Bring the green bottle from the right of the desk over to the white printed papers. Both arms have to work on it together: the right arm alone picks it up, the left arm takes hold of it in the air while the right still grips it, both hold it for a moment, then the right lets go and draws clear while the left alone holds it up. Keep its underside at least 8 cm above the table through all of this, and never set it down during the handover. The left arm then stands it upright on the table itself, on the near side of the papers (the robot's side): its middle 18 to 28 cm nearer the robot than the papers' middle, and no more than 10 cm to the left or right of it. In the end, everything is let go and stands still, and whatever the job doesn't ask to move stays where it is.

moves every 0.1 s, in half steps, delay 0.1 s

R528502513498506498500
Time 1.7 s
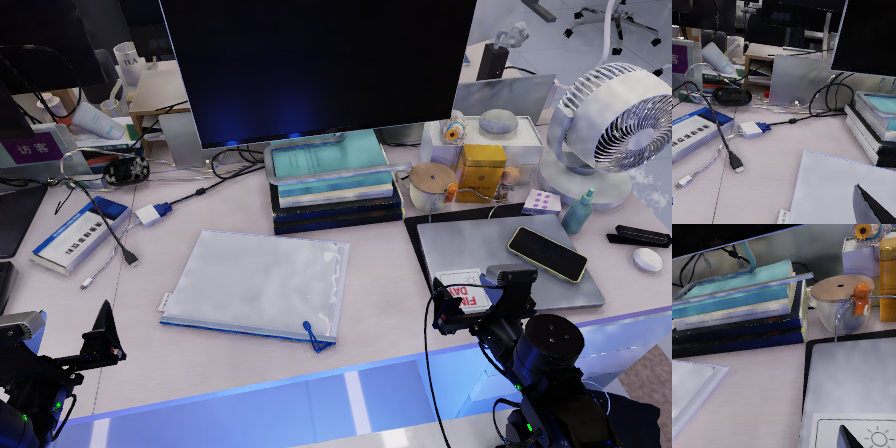C548 R548647348469514594592528526088 L411630325492503600599485509088

R555504525497512493500
R592502543498518489494
R617496555500520486494
R630486563503522482492
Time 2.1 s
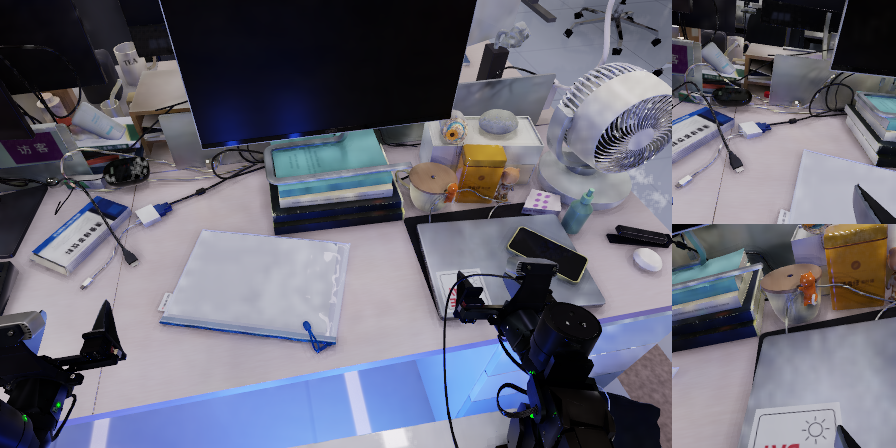C548 R567652355485524596596526508083 L411630325492503600599485509088

R629480567505520479495
R630482572505522479493
R634488572503524478495
R636492575500526478493
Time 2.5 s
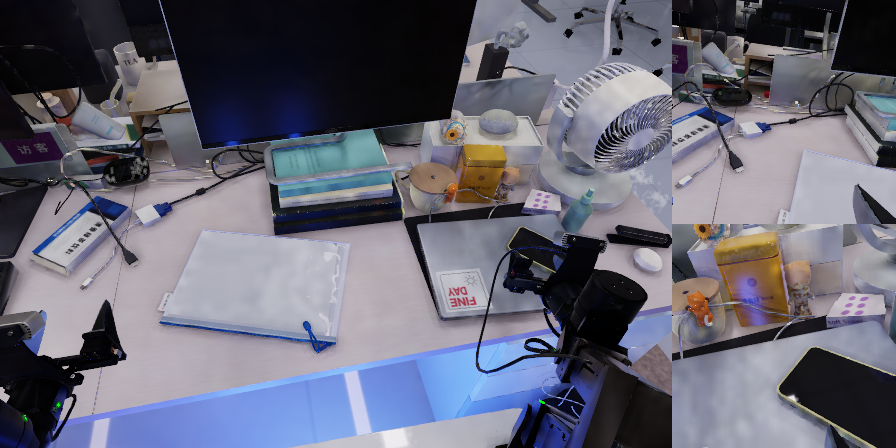C548 R592652368503527596598517492074 L411630325492503600599485509088

R638498575498528477500
R620504570497526481495
R603506563497524483500
R569504550498516488500
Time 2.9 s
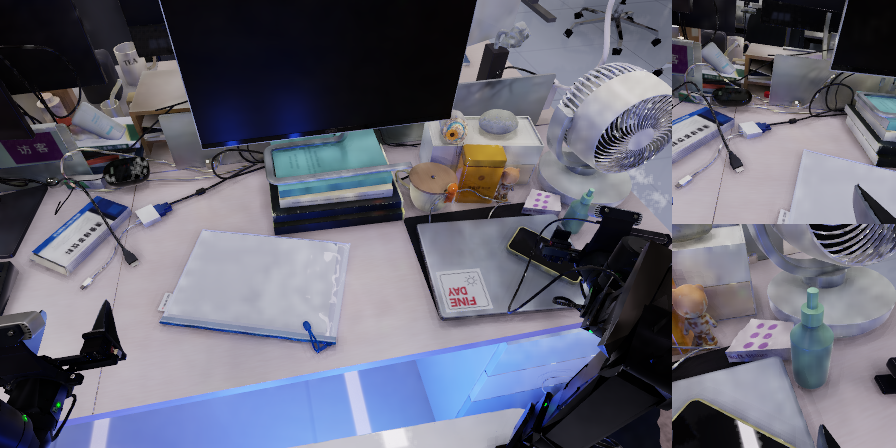C548 R615654382522530593597506475067 L411630325492503600599485509088

R547502538500512490500
R521498522501506494500
R507494509
R501492504
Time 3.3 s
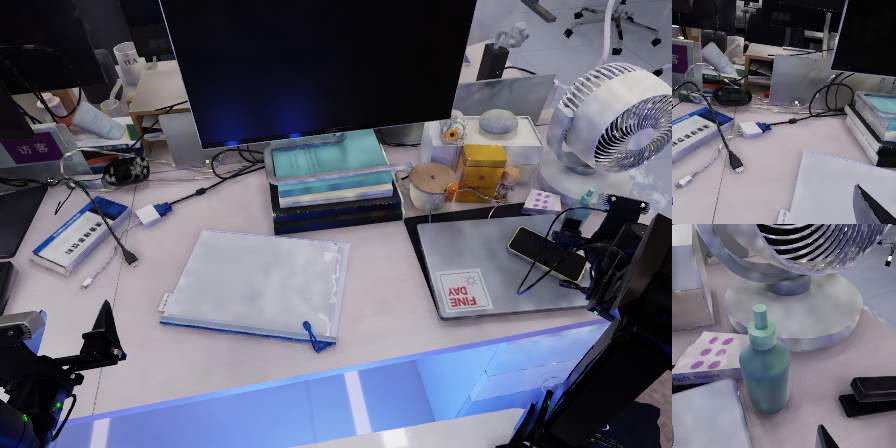C548 R621655386528530591595503470067 L411630325492503600599485509088

R502494502
R502494502
R502494502
R502496502
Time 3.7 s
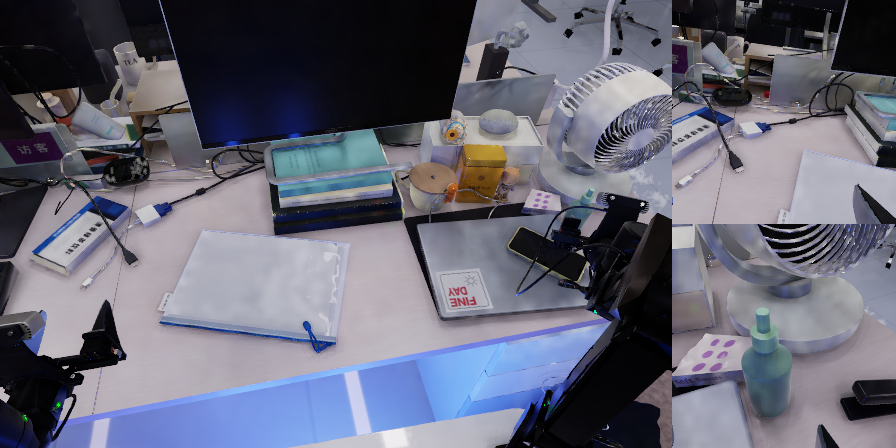C548 R621655387528529592595502470067 L411630325492503600599485509088

hold
hold
hold
R504500513
R510502526
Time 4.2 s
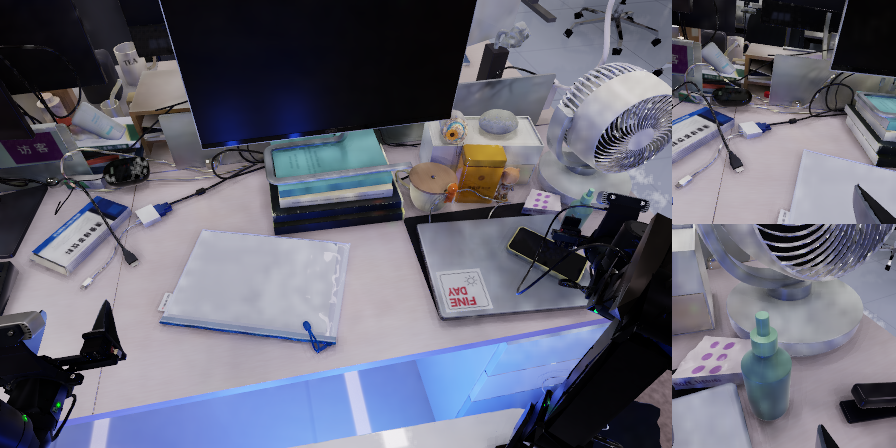C548 R622654388528529592595502470067 L411630325492503600599485509088

R515506543
R518510552
R519512556500500502491
R519514556500500502491
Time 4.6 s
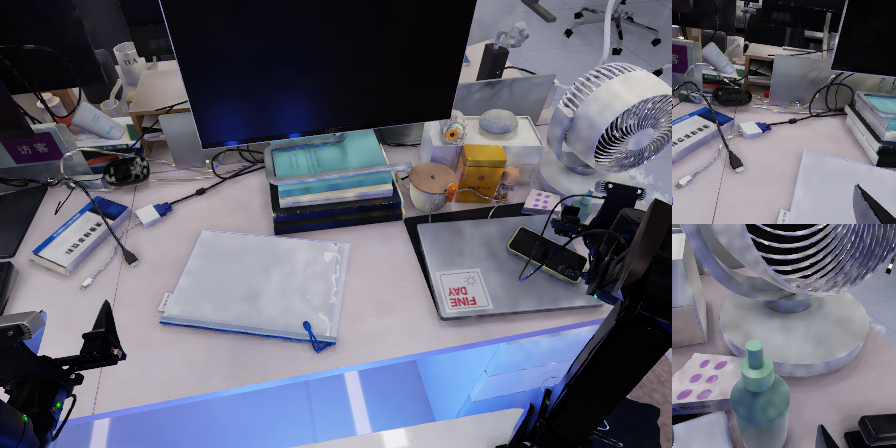C548 R625656398528528592596501471063 L411630325492503600599485509088

R515516545498502502486
R512516536498502502490
R510512526498502502491
R507510517500500502495
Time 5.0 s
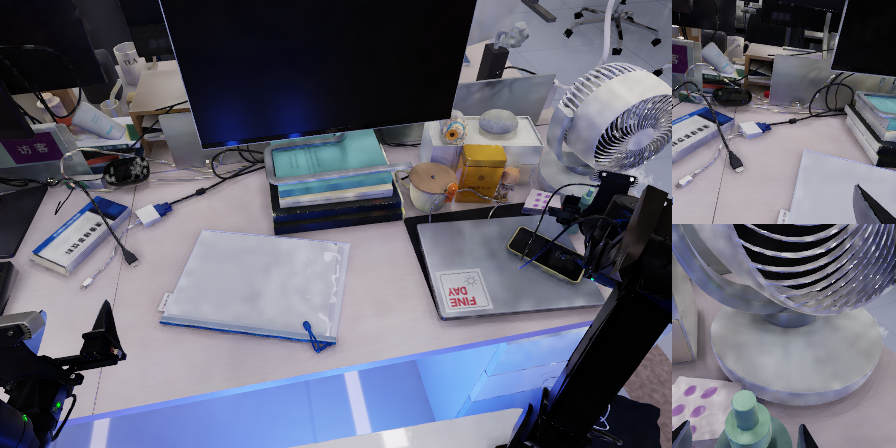C548 R627658406528528592596500471048 L411630325492503600599485509088

R503508509500500502460
R501504504500500502460
R502500502500502502468
R498504500499500504480
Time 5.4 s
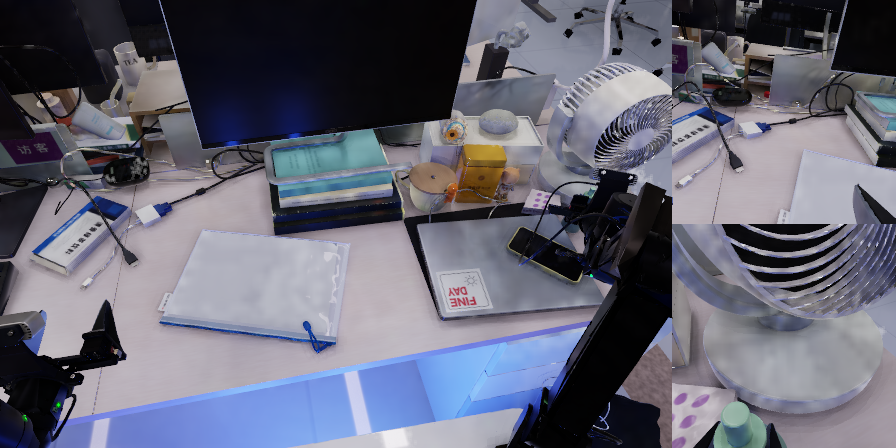C548 R628659407528529591595500470020 L411630325492503600599485509088

R498500500500500502480
R500500500500500502480
R500472498
R498444498
R486398486502490500490
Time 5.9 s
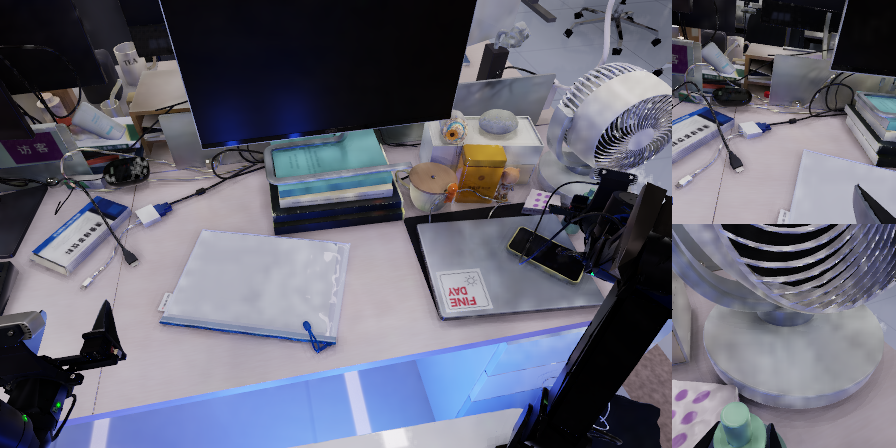C548 R628656407528531591595501470020 L411630325492503600599485509088

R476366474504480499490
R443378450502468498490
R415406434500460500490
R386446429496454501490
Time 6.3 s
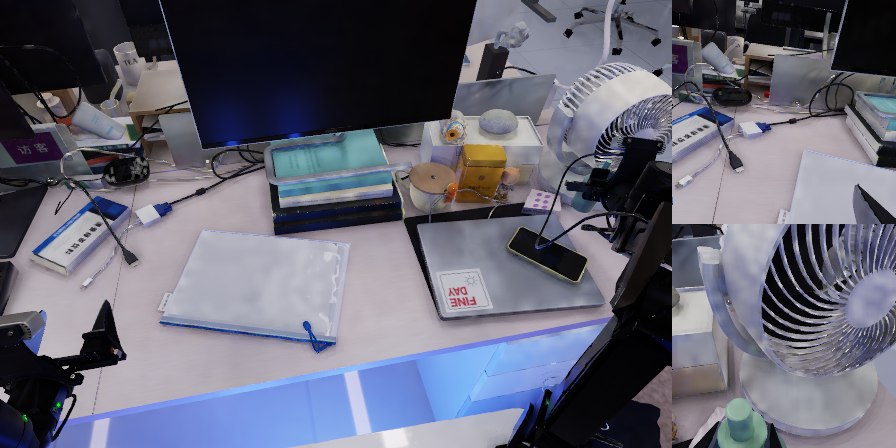C548 R619632399513527595599502486007 L411630325492503600599485509088

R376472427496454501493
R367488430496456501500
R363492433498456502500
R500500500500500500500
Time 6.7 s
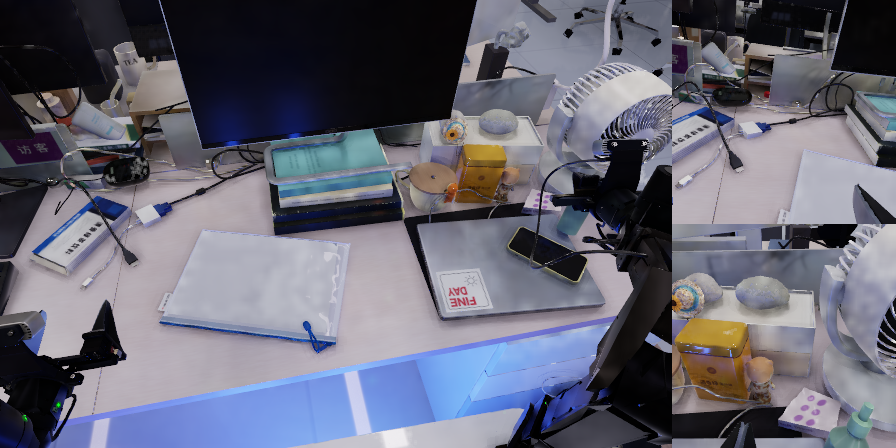C548 R596626386486527595599502514000 L411630325492503600599485509088

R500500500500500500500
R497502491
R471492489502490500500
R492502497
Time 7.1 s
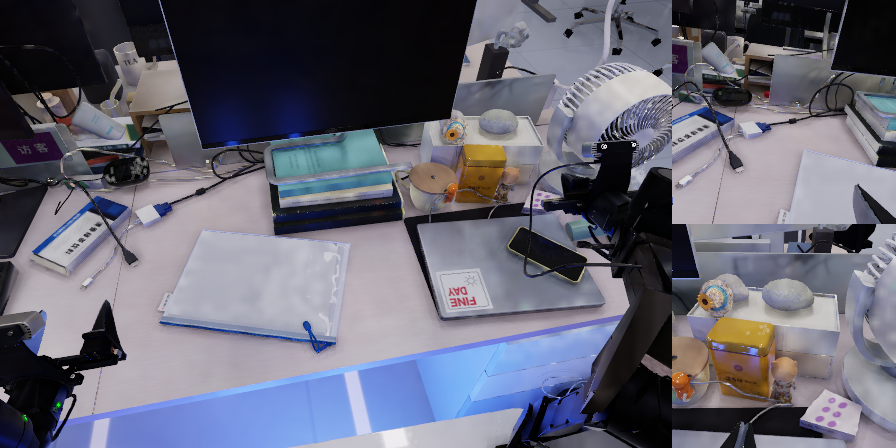C548 R595625386486527595599501514000 L411630325492503600599485509088

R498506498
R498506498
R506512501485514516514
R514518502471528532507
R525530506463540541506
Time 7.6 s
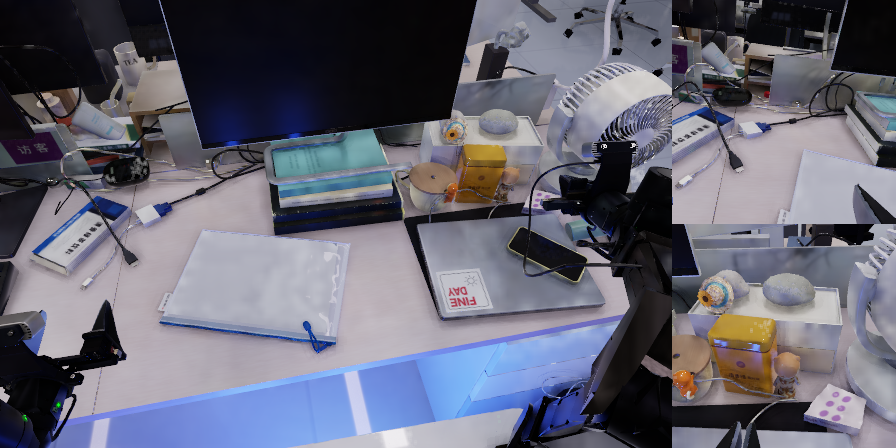C548 R597626386491533594599510506007 L411630325492503600599485509088

R531540507463542541500
R539552508461544538511
R543552511464546535509
R543552511465548531513
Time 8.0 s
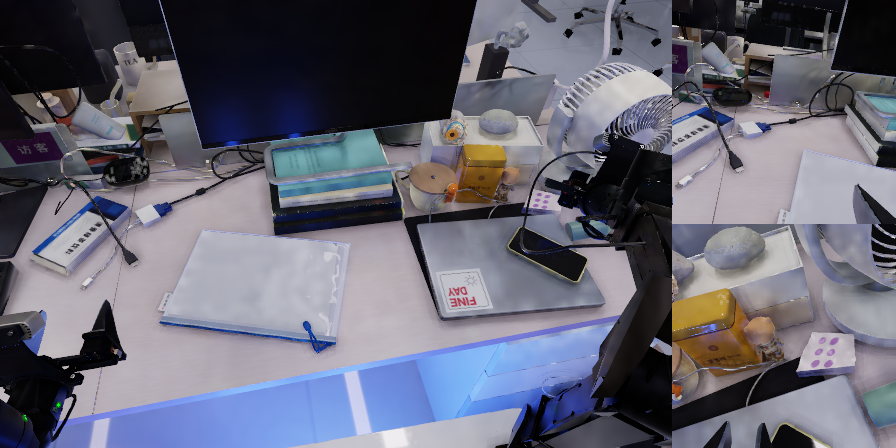C548 R603634389505554584592531475017 L411630325492503600599485509088

R543552511465548529509
R541552511468548525513
R541554509466548521509
R539552508467548517513
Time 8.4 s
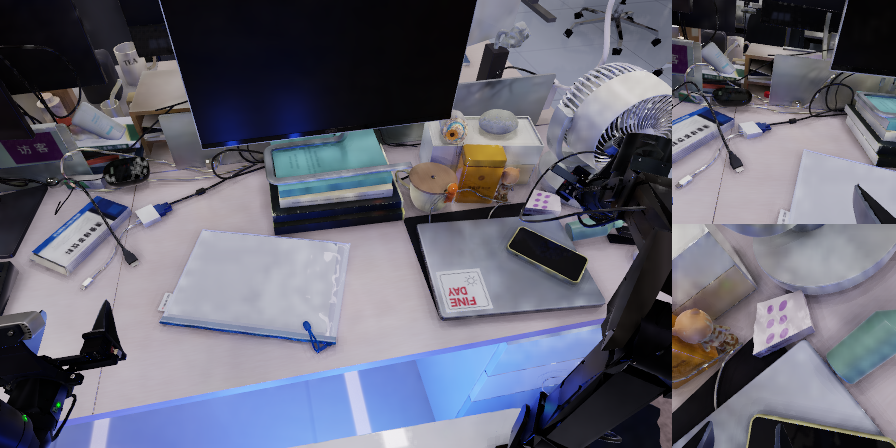C548 R611644392517572567574535443033 L411630325492503600599485509088

R537552508469548513510
R535552508470550509513
R537552508469550505509
R532546505469548501511
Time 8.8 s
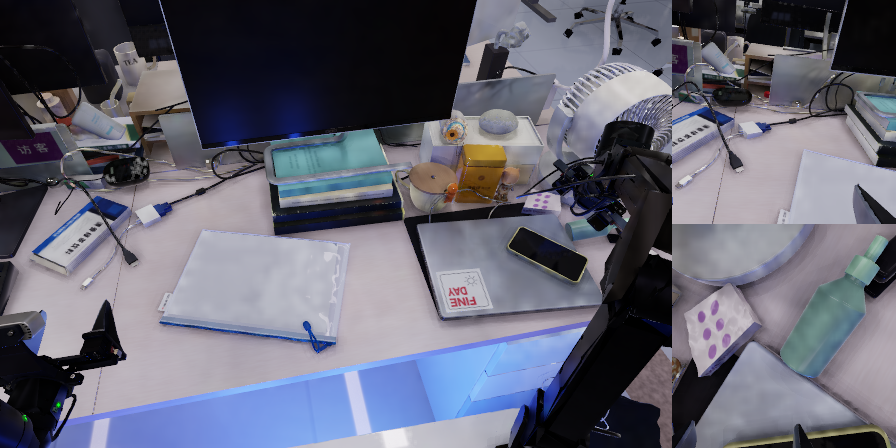C548 R618654395529584545552526418050 L411630325492503600599485509088

R526542500470548497507
R519530495473546492506
R513520492474546488500
R510508489483530491500
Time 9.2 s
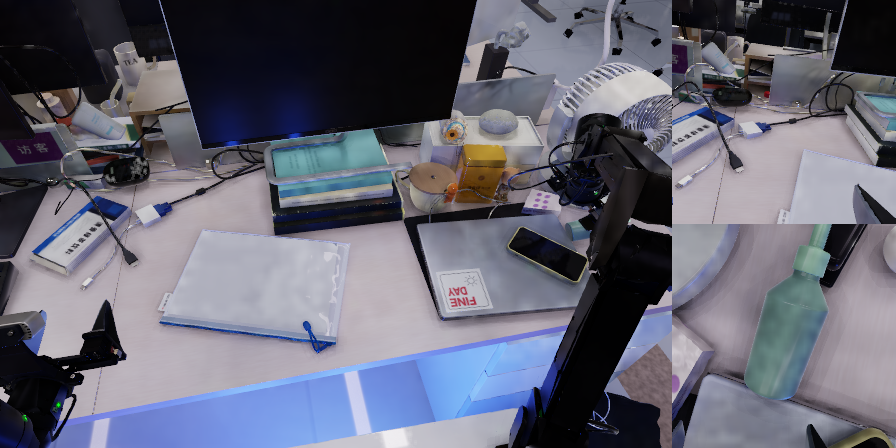C548 R621661398541589521528510404059 L411630325492503600599485509088

R506502485491514494500
R506496487494506497500
R507496493496504497500
R507498493
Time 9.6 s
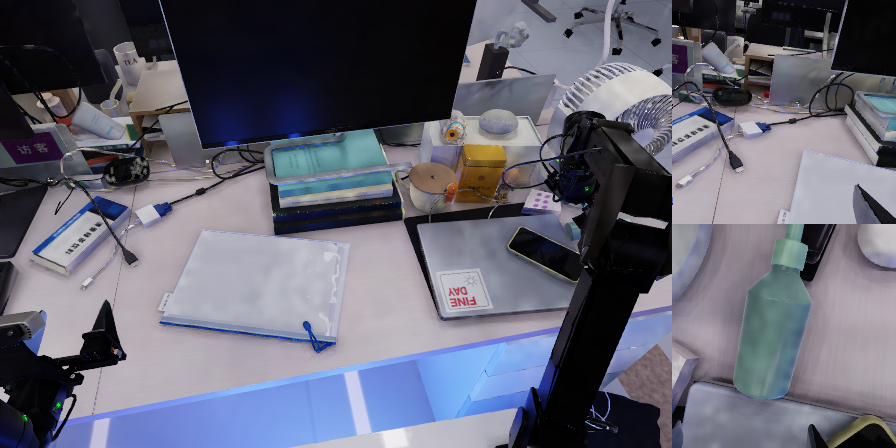C548 R621661397543589517523507403059 L411630325492503600599485509088

R506500491
R505498495
hold
hold
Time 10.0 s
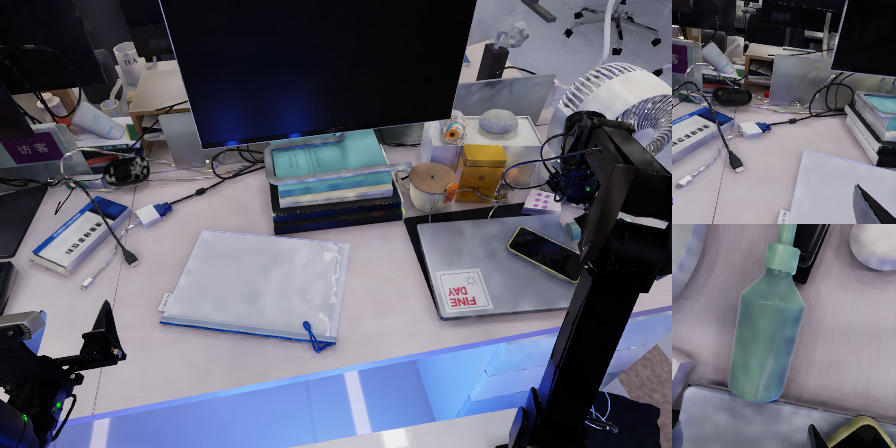C548 R621661396543589515522505403059 L411630325492503600599485509088

hold
hold
R508514503503508496500
R515530505505516493500
R527548508510526487500
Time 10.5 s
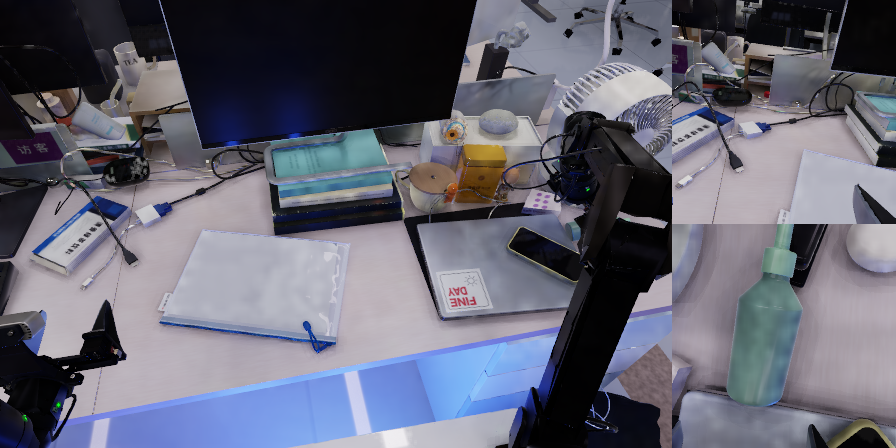C548 R623663396546588514518506402059 L411630325492503600599485509088

R533558511513532484500
R532550513510524487500
R528542513507512495500
R521526509
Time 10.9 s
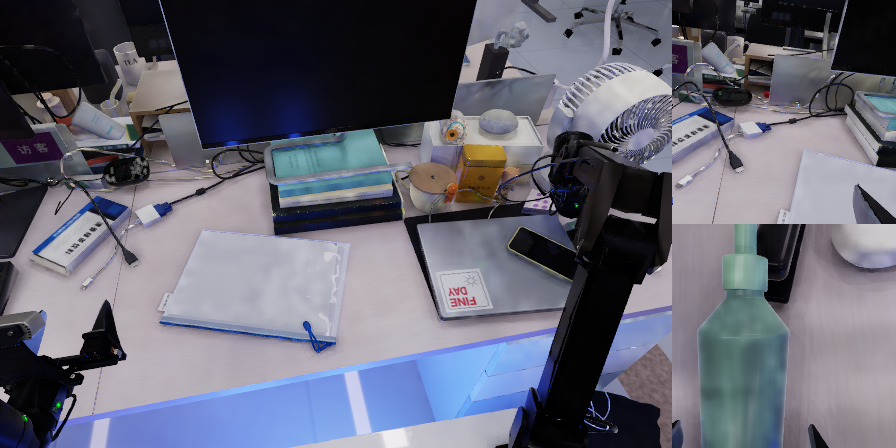C548 R628674398554584510504510401059 L411630325492503600599485509088

R517518505
R507510505500498498460
R501506504500498500460
R500504502500498500460
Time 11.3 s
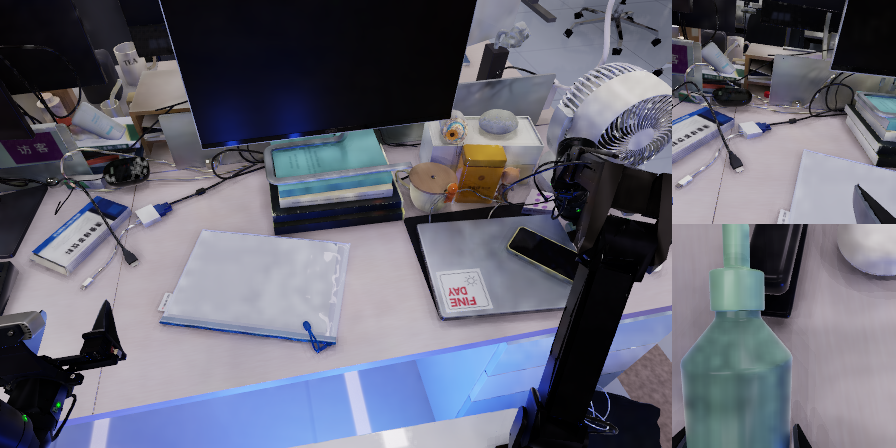C548 R631676398554583511503511401042 L411630325492503600599485509088

R498502500500498500460
R498502502500498500460
R498504500500498500460
R498504500
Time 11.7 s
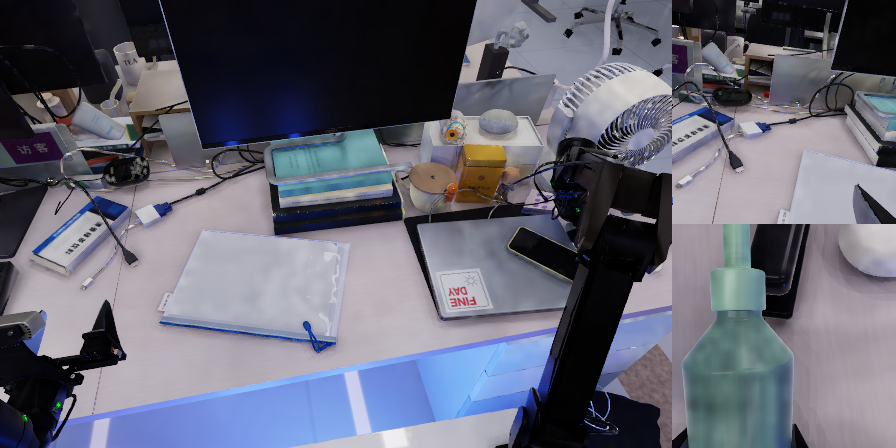C548 R631676399555583511503511401042 L411630325492503600599485509088

hold
hold
hold
hold
R495480493502496502490 L500500500500500500482
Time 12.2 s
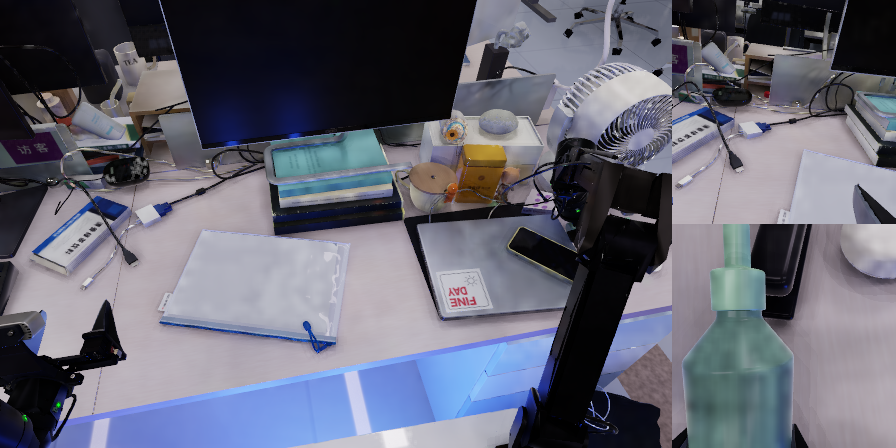C548 R631676399555583511504511401042 L411630325492503600599485509088

R492460489503490505490 L500500500500500500482
R476428476511472506490 L500500500500500500491
R468396473522456503490
R436386469528444504490
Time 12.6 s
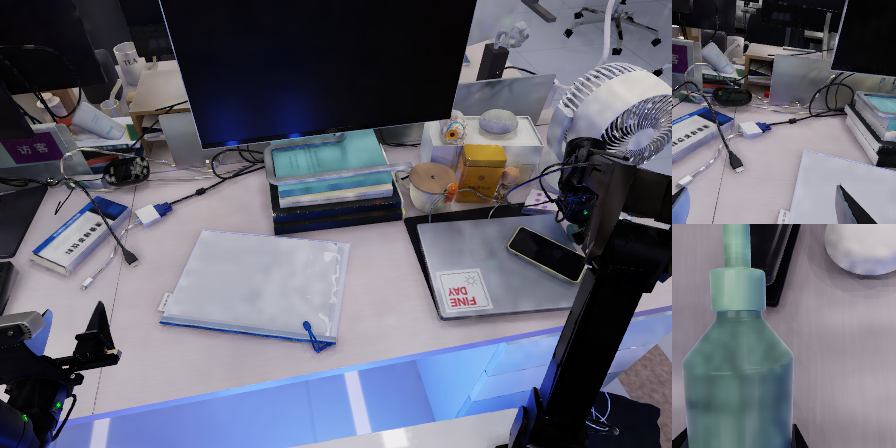C548 R627667392547585522517516403042 L411630325492503600599485509071

R416392468530442501490
R396408465528440501490
R388418466530440501490
R380432466530440501490
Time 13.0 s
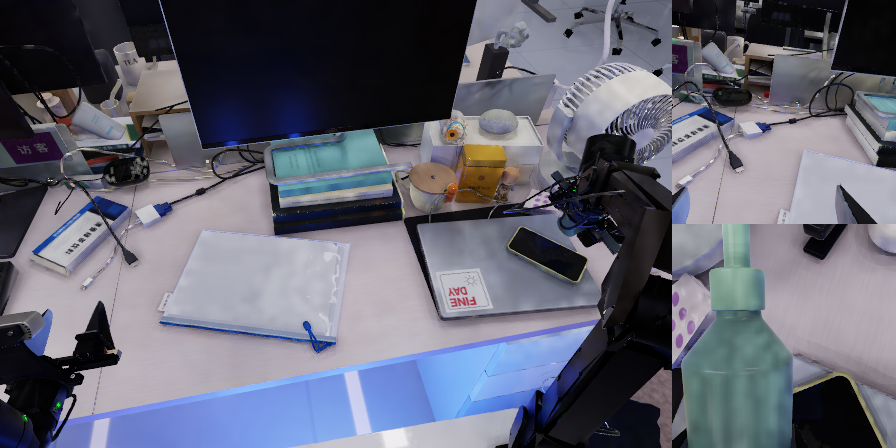C548 R607651383530581551550532420042 L411630325492503600599485509071

R376440468531440499490
R371446469533440499490 L510498504498508502500
R367452469535440499490 L521496507495516503500
R365458470535440499490 L540488515493532507500
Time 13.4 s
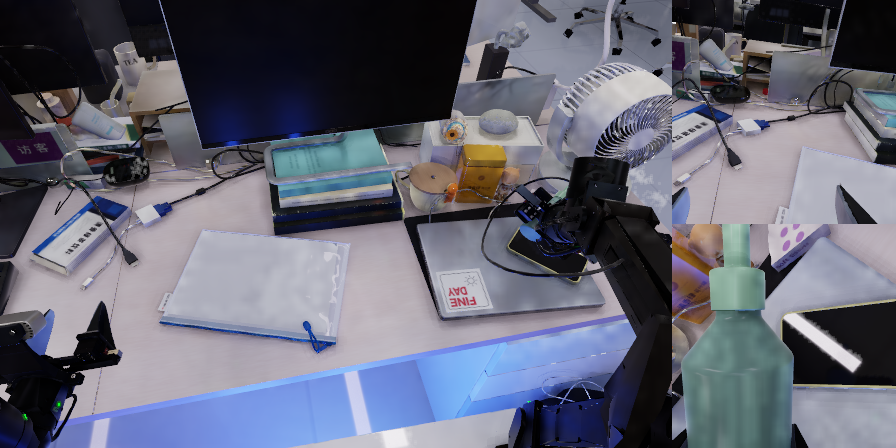C548 R582643374505570571574545450042 L412631325496506600599485505071

R365460470536440500490 L552480518492542509500
R363464472538442500490 L558478519494546509500
R361464472538442500490 L560478518494548511500
R360466473540442500490 L558478517494548511500
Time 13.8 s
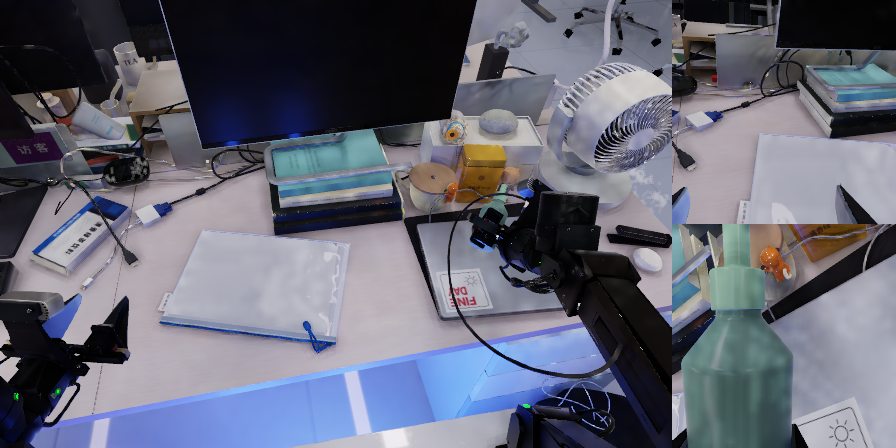C548 R555641366474556579585551491042 L422629329523514596597488479071

R360468473542444501490 L558478517494548511500
R360470473544444503490 L558480517494546511500
R360468475546446505490 L558482515492546511500
R358466475550446506490 L559486513490546511500
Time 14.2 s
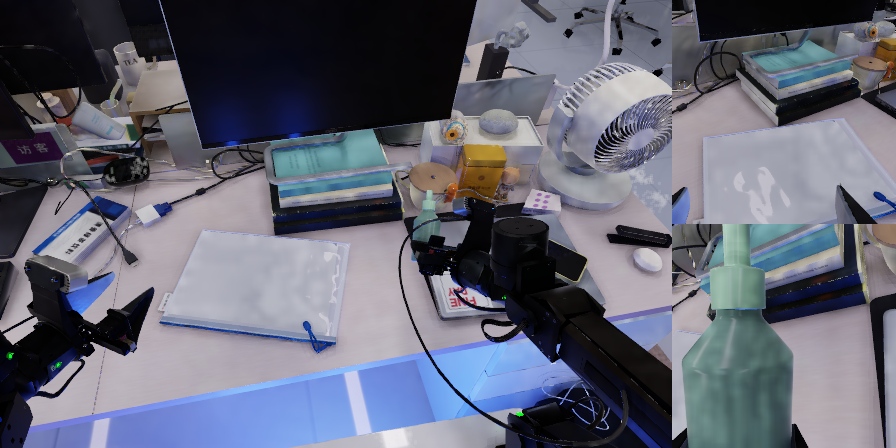C548 R528641359444539573580550534042 L432625333548521585588491452071

R358466475551448508490 L557490513491548509500
R358464475553448511490 L557490513491548509500
R358462475553448513490 L559490512491548509500
R356460473554450515490 L559490510492548509500
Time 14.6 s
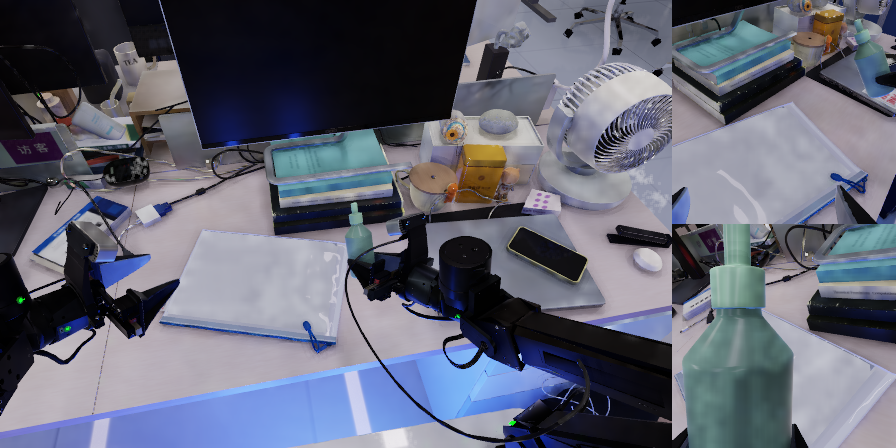C548 R501642353420522556560538571042 L442623337569530565570491430071

R356460473556450517490 L557494509491548509500
R372456477559450522490 L552496506491544509500
R390458478557450523490 L546498501493538507500
R420460481549460522490 L533500497495528503500
